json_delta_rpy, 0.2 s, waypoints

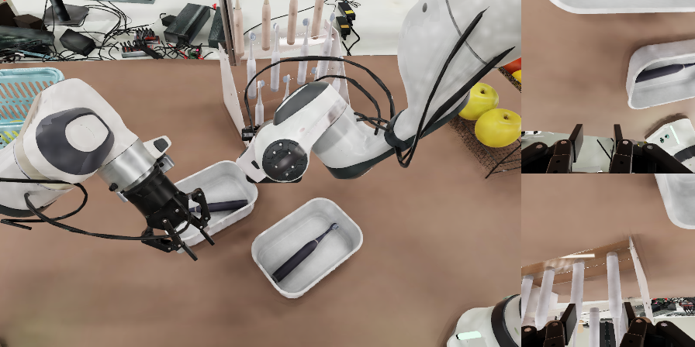R 484 -107 154, 79 2 -61, -1 100 2, 54. L 157 38 178, -40 -54 -74, 57 -78 26, 39. Camera -111 -69 769, 59 -1 -80, -2 -100 0

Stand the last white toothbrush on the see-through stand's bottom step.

{"right": {"position": {"x": -2.2, "y": -2.6, "z": 4.2}, "rotation": {"roll": -0.7, "pitch": -0.2, "yaw": -0.1}}, "left": {"position": {"x": 0.1, "y": 0.0, "z": -0.2}, "rotation": {"roll": 0.0, "pitch": 0.0, "yaw": -0.1}}}
